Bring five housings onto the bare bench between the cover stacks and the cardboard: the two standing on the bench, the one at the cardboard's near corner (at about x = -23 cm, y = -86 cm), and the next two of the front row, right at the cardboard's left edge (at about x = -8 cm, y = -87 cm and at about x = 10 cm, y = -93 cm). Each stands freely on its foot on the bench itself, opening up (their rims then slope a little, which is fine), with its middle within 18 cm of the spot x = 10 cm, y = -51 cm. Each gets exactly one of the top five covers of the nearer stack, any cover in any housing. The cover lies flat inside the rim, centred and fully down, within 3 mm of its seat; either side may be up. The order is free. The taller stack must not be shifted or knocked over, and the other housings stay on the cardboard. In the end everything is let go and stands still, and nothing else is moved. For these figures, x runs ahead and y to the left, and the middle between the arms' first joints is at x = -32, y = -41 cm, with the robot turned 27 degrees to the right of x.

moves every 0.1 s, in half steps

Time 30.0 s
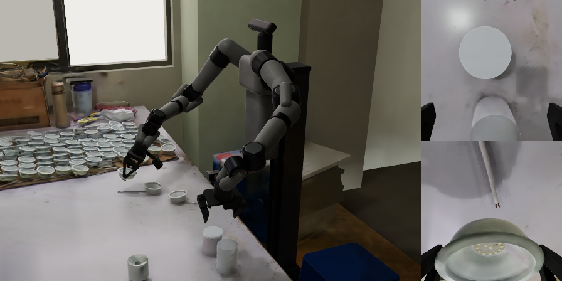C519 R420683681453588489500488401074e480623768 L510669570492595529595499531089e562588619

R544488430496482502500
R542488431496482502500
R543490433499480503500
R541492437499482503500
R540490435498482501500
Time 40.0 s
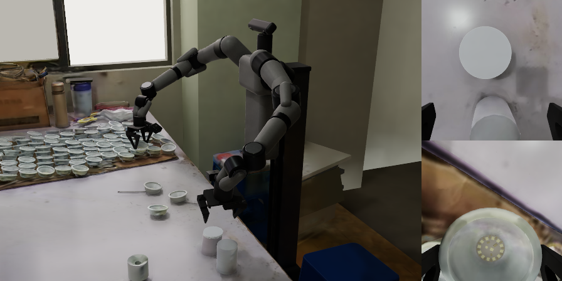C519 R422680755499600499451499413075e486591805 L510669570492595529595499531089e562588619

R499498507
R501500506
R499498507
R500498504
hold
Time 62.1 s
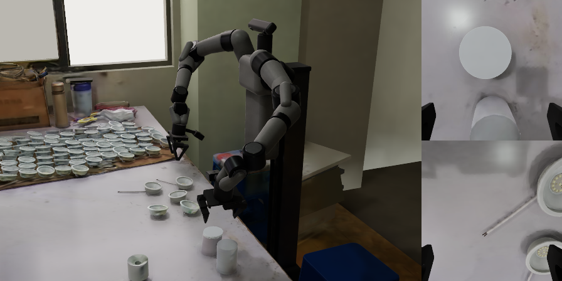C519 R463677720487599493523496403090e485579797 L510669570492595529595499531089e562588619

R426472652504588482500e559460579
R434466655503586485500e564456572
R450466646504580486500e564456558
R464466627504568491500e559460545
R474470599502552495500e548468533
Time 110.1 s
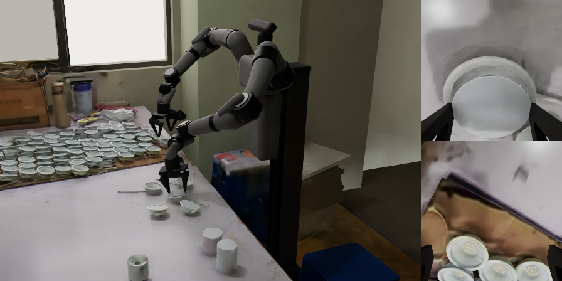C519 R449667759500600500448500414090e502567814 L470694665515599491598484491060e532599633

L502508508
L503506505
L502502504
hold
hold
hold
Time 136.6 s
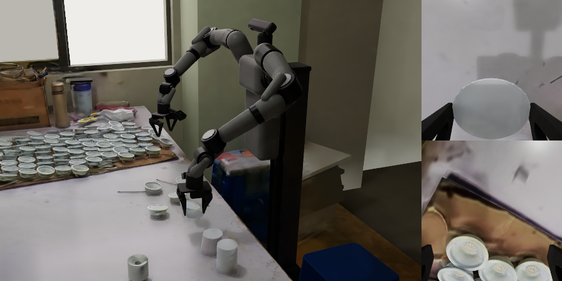C519 R449667759500600500448500414090e502567814 L489682602498600499596502528060e562581622

L474504553
L461502571501504502500
L471502550
L474500544499504503500
L472502549496504502500
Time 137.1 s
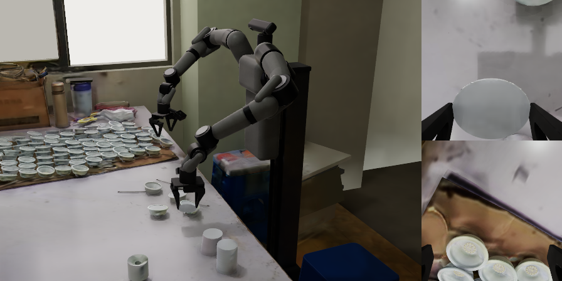C519 R449667759500600500448500414090e502567814 L482683614496600498596504526060e558582622

L461502567499506503500
L470502553502506504500
L477502545501504502500
L474502548498504501500
L462502569499506503500
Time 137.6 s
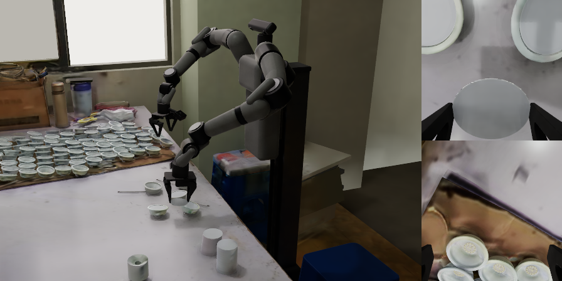C519 R449667759500600500448500414090e502567814 L473683626493600498597507523060e553585623

L472500554
L477502545500504500500
L473502547497504499500
L462502569498506501500
L479504548
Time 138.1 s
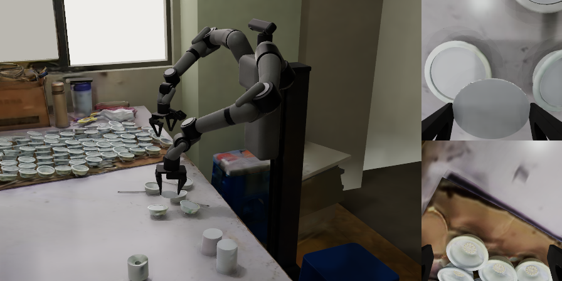C519 R449667759500600500448500414090e502567814 L465682638490600498598510519060e547589625

L481504545500504500500
L475504550498504501500
L465502569
L479502548
L479502541500504500500
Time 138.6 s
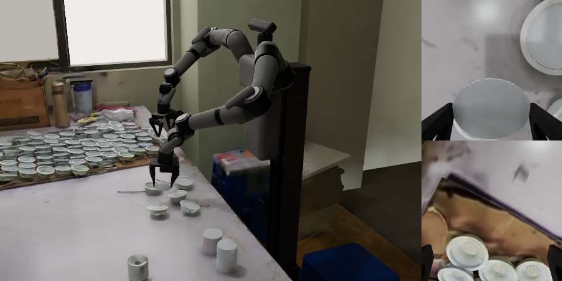C519 R449667759500600500448500414090e502567814 L457682652488599499598512515060e539593628

L475504541
L467504564498504501500
L479504548
L480504543
L476506543496500497500
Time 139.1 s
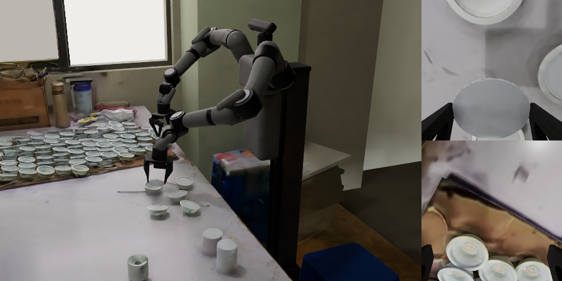C519 R449667759500600500448500414090e502567814 L450682661486599498598514514060e532596632

L471504559498504501500
L477512563500506500500
L486520544
L492522536
L502524533
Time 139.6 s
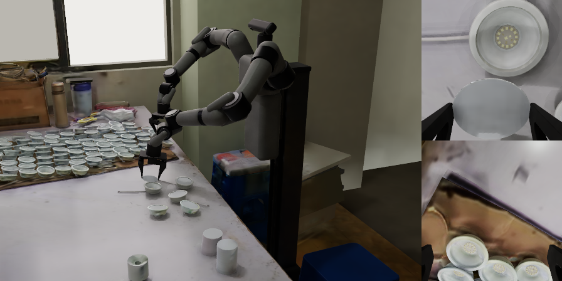C519 R449667759500600500448500414090e502567814 L443684674484599497598516511060e523600640

L508526523
L509524513
L508522511
L504516511
L505514509
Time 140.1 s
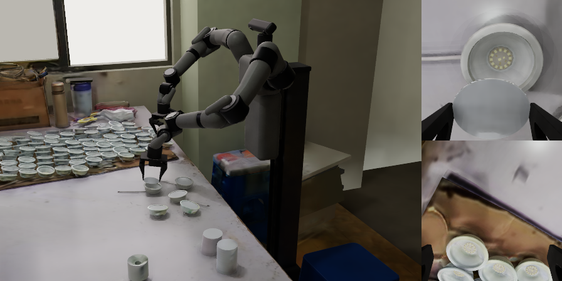C519 R449667759500600500448500414090e502567814 L443687678486599498598515511060e522603642

L507514508
L507516508
L507516508
L506512506
L505508502
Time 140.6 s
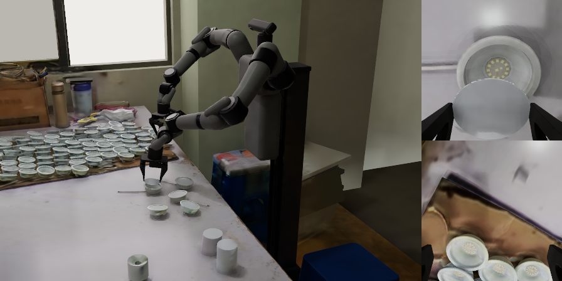C519 R449667759500600500448500414090e502567814 L443689680486599498598514511060e521605643

L504506498
L505506497
L505506497
L504504500
hold
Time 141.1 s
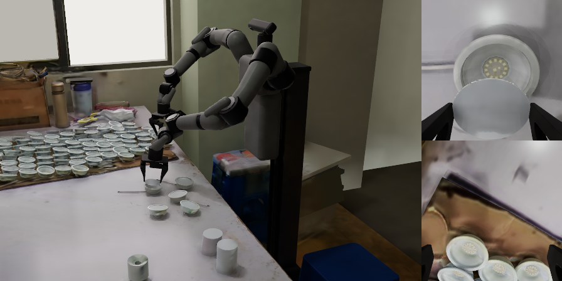C519 R449667759500600500448500414090e502567814 L444690680486599497598514511060e521605643

hold
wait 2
L498508508499502503500
L495514512
L496516514
L499512510
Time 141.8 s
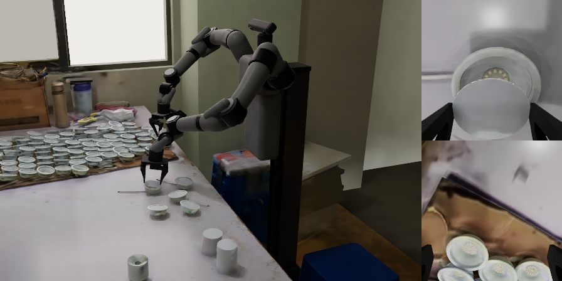C519 R449667759500600500448500414090e502567814 L443692681485599497598515511060e520607645

L500508509
L502510508
L501510506
L501508506
L501508506
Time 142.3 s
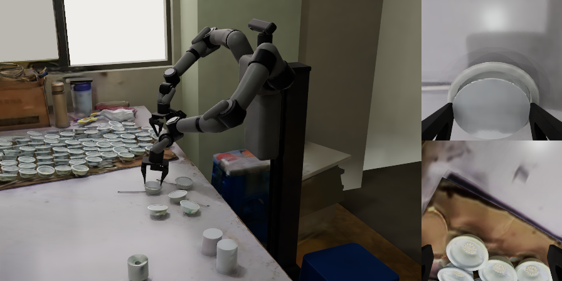C519 R449667759500600500448500414090e502567814 L444694684485599497598515510060e520608646

L500506504
L500504500
hold
hold
hold
L500500500500500500514
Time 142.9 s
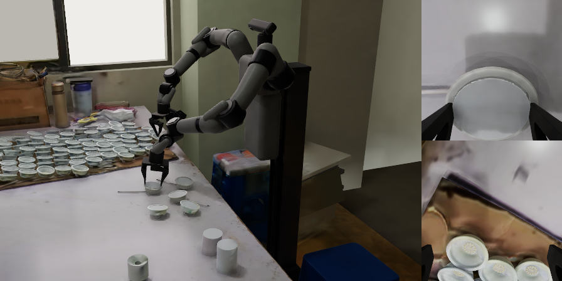C519 R449667759500600500448500414090e502567814 L444695684485599497598515510062e520609646

L500500500500500500514
L500500500500500500508
hold
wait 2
L503486501
L504472500
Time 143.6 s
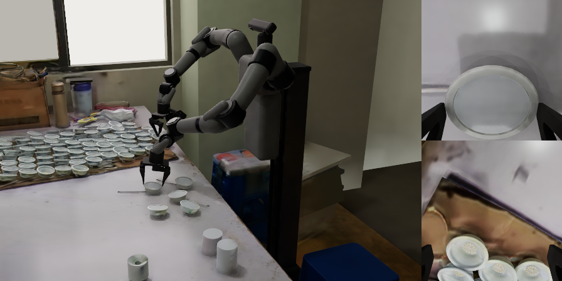C519 R449667759500600500448500414090e502567814 L444694684485599496598516511072e520608646

L511448492
L514428476
L517422464
L520422462
L513452477
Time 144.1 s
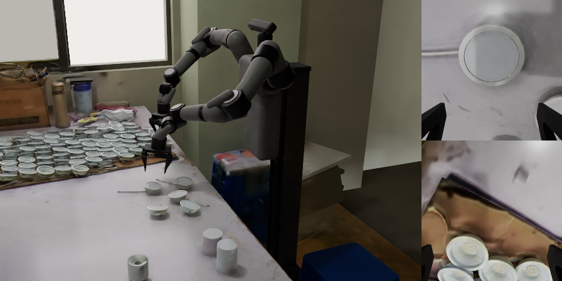C519 R449667759500600500448500414090e502567814 L447679680484599497598516510072e523598640

L505482488
L504498500
L505498502
L505500502
hold
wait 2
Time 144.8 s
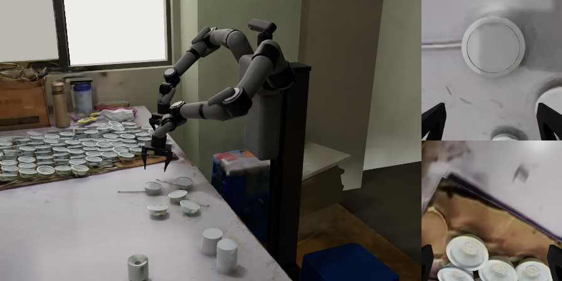C519 R449667759500600500448500414090e502567814 L447677678484599496598516510072e524596639

hold
hold
hold
hold
hold
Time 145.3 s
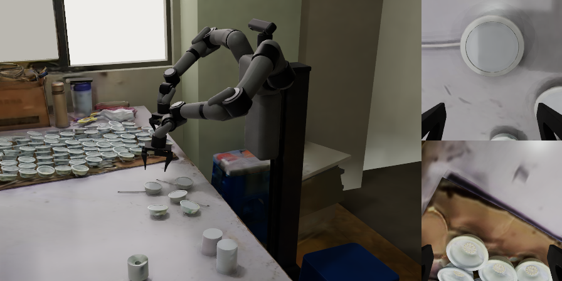C519 R449667759500600500448500414090e502567814 L447677678485599496598516510072e524596638

hold
hold
hold
hold
hold
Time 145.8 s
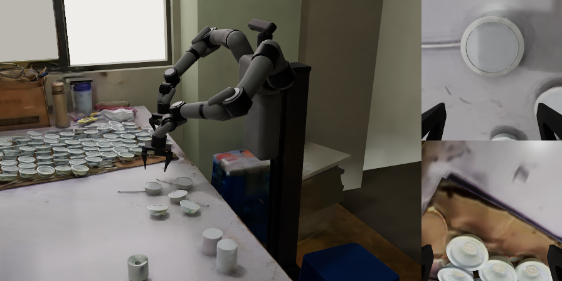C519 R449667759500600500448500414090e502567814 L447677678485599496598516510072e524596638

hold
hold
hold
hold
hold
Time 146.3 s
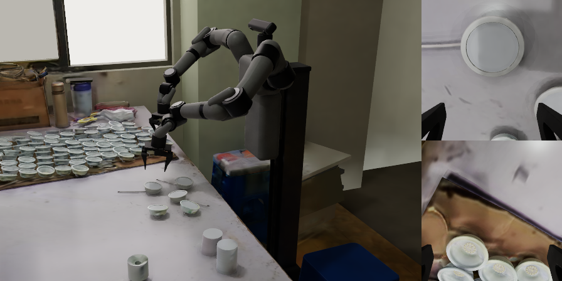C519 R449667759500600500448500414090e502567814 L447677678485599496598516510072e524596638

done
